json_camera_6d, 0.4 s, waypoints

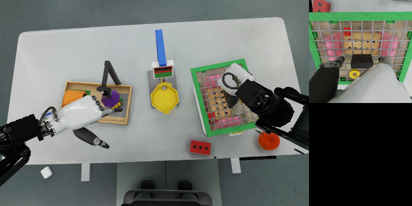R 249 -31 784, 18 27 94, -18 -94 31, 65, tips 43 82 228, 53 167 223, 11 109 168, -6 123 161, -22 138 155. L -140 70 729, 61 35 71, 36 -92 15, 91, tips -67 62 229, -74 178 214, -16 105 170, 1 120 164, 17 134 159. Camera 869, -5 -29 -96
{"right": {"position": [0.249, -0.031, 0.784], "rotation": [-0.968, 0.221, 0.122, -0.176, -0.936, 0.306], "gripper": 0.065, "thumb": [0.043, 0.082, 0.228], "index": [0.053, 0.167, 0.223], "middle": [0.011, 0.109, 0.168], "ring": [-0.006, 0.123, 0.161], "little": [-0.022, 0.138, 0.155]}, "left": {"position": [-0.140, 0.070, 0.729], "rotation": [-0.704, -0.159, 0.692, 0.356, -0.922, 0.151], "gripper": 0.091, "thumb": [-0.067, 0.062, 0.229], "index": [-0.074, 0.178, 0.214], "middle": [-0.016, 0.105, 0.170], "ring": [0.001, 0.120, 0.164], "little": [0.017, 0.134, 0.159]}}

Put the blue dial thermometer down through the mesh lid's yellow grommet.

{"right": {"position": [0.244, -0.026, 0.741], "rotation": [-0.978, 0.202, -0.041, -0.206, -0.950, 0.234], "gripper": 0.062, "thumb": [0.043, 0.082, 0.228], "index": [0.052, 0.166, 0.223], "middle": [0.011, 0.109, 0.168], "ring": [-0.006, 0.123, 0.161], "little": [-0.022, 0.138, 0.155]}, "left": {"position": [-0.140, 0.070, 0.729], "rotation": [-0.705, -0.159, 0.692, 0.356, -0.922, 0.151], "gripper": 0.094, "thumb": [-0.066, 0.062, 0.229], "index": [-0.074, 0.177, 0.215], "middle": [-0.016, 0.105, 0.170], "ring": [0.001, 0.120, 0.164], "little": [0.017, 0.134, 0.159]}}
